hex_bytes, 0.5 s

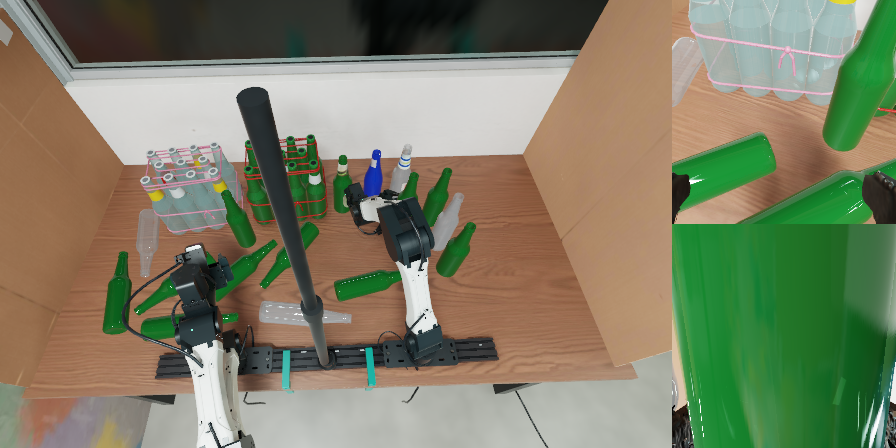R 225 890 658, 89 19 40, -41 -1 91, 66. L -359 796 400, -31 43 85, 94 1 34, 90. Camera 1008, -1 84 55, 100 1 0

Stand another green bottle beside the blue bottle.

80680080180C7ED7FC04F800800800800800800038
